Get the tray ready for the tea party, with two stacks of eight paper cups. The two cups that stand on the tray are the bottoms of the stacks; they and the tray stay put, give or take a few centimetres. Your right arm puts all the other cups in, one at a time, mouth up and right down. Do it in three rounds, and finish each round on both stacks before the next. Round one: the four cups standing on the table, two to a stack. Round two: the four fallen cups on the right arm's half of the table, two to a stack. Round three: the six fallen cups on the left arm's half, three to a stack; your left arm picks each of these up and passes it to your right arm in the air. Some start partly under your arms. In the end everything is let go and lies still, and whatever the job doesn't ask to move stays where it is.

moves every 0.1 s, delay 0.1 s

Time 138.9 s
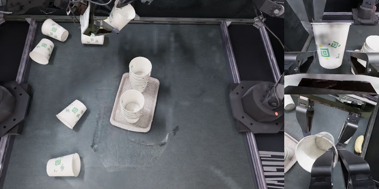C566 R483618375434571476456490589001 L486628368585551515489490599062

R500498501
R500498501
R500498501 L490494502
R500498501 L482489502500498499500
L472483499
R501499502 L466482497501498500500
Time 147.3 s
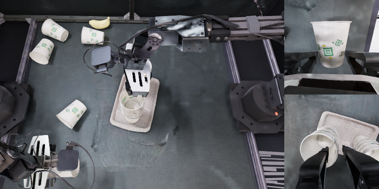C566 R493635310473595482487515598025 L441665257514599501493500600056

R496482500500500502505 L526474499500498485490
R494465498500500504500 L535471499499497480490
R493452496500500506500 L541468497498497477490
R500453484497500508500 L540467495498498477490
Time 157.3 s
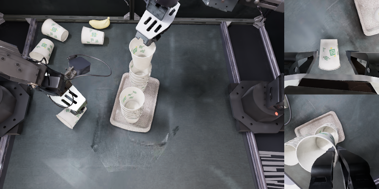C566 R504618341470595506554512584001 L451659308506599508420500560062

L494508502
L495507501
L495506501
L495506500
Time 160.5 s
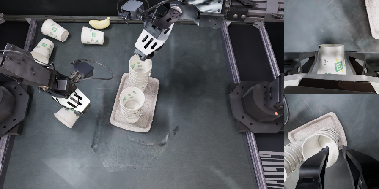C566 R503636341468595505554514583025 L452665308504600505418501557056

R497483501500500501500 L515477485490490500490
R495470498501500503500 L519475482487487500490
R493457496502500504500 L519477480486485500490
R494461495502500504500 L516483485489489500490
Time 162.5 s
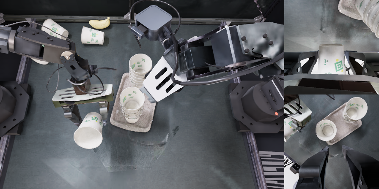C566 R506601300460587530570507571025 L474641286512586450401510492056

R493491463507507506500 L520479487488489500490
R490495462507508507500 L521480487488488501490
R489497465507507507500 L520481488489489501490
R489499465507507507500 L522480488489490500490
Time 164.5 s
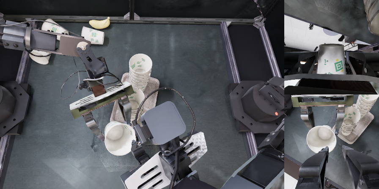C566 R499604271455568557584511553025 L490629278528567431409496459056

R500492500 L503490495
R500493499 L502492496
R501495499 L501494497
R501497500 L500496498
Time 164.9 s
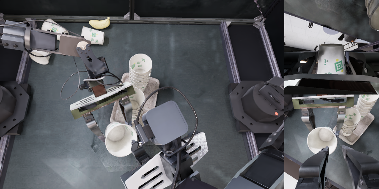C566 R499603271454568558584512553025 L491628277529566431409496459056

R500498500 L500497500
L500497501
hold
hold
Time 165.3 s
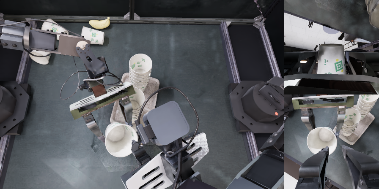C566 R499602271454567558584512553025 L491627277529566431409497459056

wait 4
R499507506
R497515512501500499500
R495522515
R493523517
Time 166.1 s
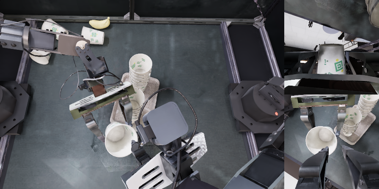C566 R498606272453567557583512554025 L491627277529566430409497459056

R493522517
R494521514500501499500
R494517511499501500500
R494514510499501501500
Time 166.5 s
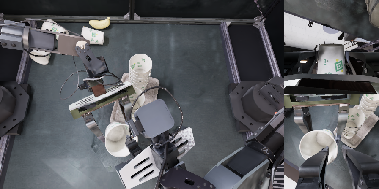C566 R495612276453567558584513553025 L491627277529566430409497459056

R497510507
R500507505
R501503505500500499475
R501502505500500499475
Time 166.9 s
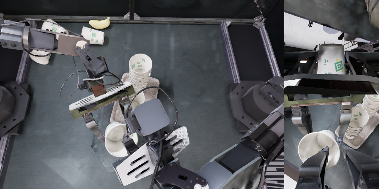C566 R494614276452567557583514553012 L491627277529566430409497459056

R501502506501501499488
R501503505
R501503505
R500502505
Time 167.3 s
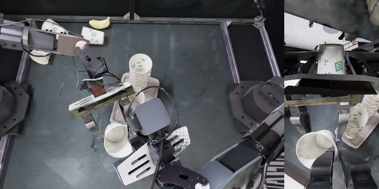C566 R494614276452567557584514553003 L491627277529566431409497459056

R499501504 L500500499500500500514
R499502503 L500500499500500501508
R499501503 L500501499500500501506
R500502499
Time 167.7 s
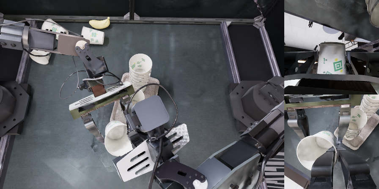C566 R494614279453567558584514552001 L491627277529566431409497459062

R501501496
R501500496
R501502496 L500493508
R501501496 L498487514500499499500
R501501497 L495479524
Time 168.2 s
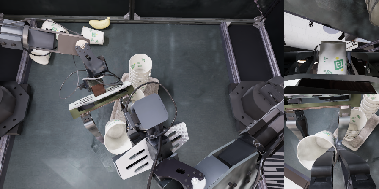C566 R494614279453567558584514552001 L490626278528566430409496459062

R501501497 L494473533501498497500
R501501498 L494477530501498498500
R500498504498500499500 L488489529503501499500
R500495511496501499500 L481501531504503501500
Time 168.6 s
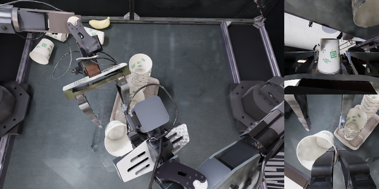C566 R494615277454568557584513553001 L487619289530567432409498458062

R500493515496502499500 L479505532504503501500
R500487524494503499500 L476511533505504501500
R502484529492503498500 L474516532506505502500
R502483532490503497500 L473518531507506502500
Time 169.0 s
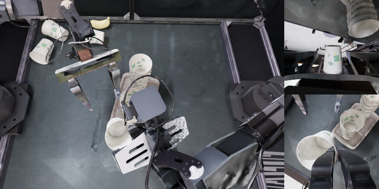C566 R494613283457572554585513551001 L480621298526570434407500462062

R504483535489503496500 L473519531507506502500
R506483536487503496500 L473519531507506502500
R507483537487503496500 L473518531507506501500
R508488537486503495500 L473518532507506501500
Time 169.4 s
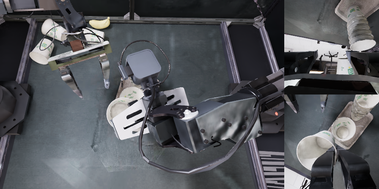C566 R496610294464582545587512547001 L472627309521576439405502469062

R510491537486502495500 L473517532507506501500
R511493536486502495500 L473517531506506501500
R511501527487500495500 L472517531507505502500
R510509519487498494500 L471518531507506502500
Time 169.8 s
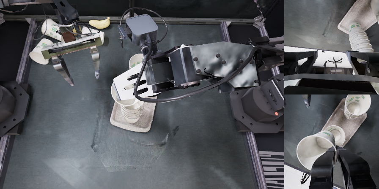C566 R498609306472591532589512544001 L463632319517581444403504476062

R509513513487497494500 L472517531507506501500
R506508507491498496500 L472518530506506501500
R503501504495500499500 L471518531507506502500
R501498501 L471518530507505502500
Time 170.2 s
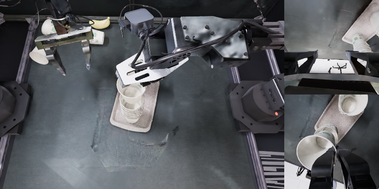C566 R500613309477595521588511546001 L455637330513586451401505484062

R500497501 L470517530506505502500
R500497501 L471517530506506502500
R500497501 L470517529506506502500
R501497501 L470518529506506502500
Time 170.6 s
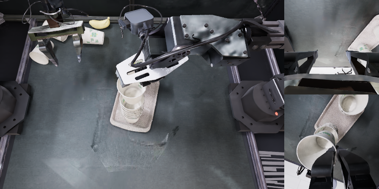C566 R501613309477595521588511546001 L446641340509590457401506492062

R500498501 L470519529506506502500
R500498501 L470518529506506502500
R500499502 L470519529506506502500
L469519529506506503500
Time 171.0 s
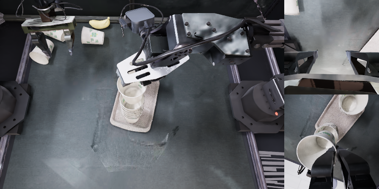C566 R501612309477595520588512546001 L437646350506593465400506499062

L469519528506506503500
L468518528506506503500
L468518528506506502500
L469518529506506502500
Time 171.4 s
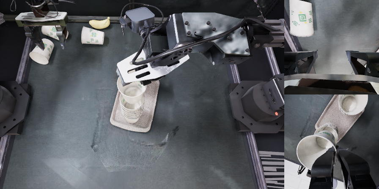C566 R501612309477595520588512546001 L426651362502597474400504508062

L469519528505506502500
L470518525505506502500
L473516522504505502500
L478514517503504502500
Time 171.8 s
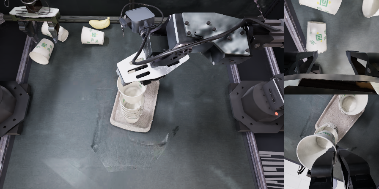C566 R501612309477595520588512546001 L418654370500598481401503513062

L482514513503505502500
L485513510502505502500
L488513508502504502500
L488512506501503502500
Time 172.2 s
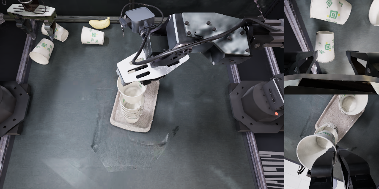C566 R501612309477595520588512546001 L414658375498599485402501518062

L490511504501504501500
L490510504501503501500
L490509504501503501500
L491509503501503502500
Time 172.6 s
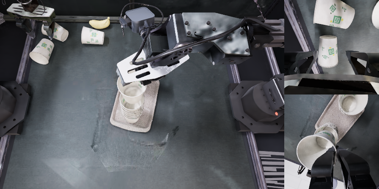C566 R501612309477595520588512546001 L412659377498599488402501521062

L491509502500502502500
L493507500
L494506498
L495505497
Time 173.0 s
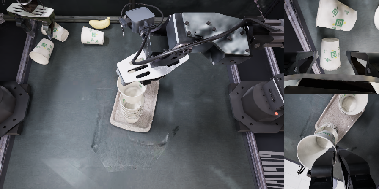C566 R501612309477595520588512546001 L411660378497599489402500522062

L495505497
L495505497
L496504498
L498502499
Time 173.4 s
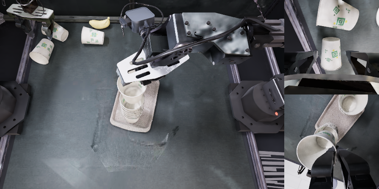C566 R501612309477595520588512546001 L410661378496599488403499523062

hold
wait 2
R502508503498501500500 L499510497499501500500
R504517505497501499500 L497519494497501501500
R503523503496501500500 L498525495
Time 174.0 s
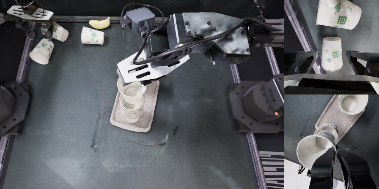C566 R501614310477595519588513545001 L410664376496599487403499524062

R501526499497500500500 L499525496
R500526497 L500521499501499499500
R500525498 L501519499
R500522498 L501514501502499499500
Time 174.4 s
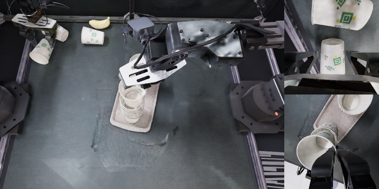C566 R501622310477596517588514545001 L410672376495599487403499524062

R499521498 L501512502
R500520499 L501507501
R500520499500501500500 L501502501
R499518499 L501501500500500499484
